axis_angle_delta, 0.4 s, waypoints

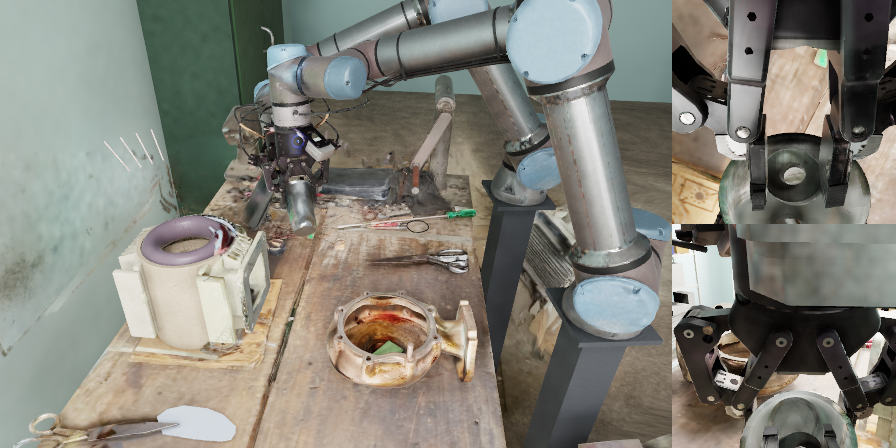R 618 4 190, -23 89 -38, 97 25 0, 28. L 607 46 169, -4 14 -99, -97 -26 1, 64. Camera 555 996 713, -2 -84 -53, -100 3 0

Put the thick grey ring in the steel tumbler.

right position: 0.0 0.0 0.0; rotation: -0.13 -0.28 0.95 0.4; gripper: 4.3
left position: 0.0 0.0 -0.1; rotation: 0.35 -0.26 0.90 0.4; gripper: 2.5
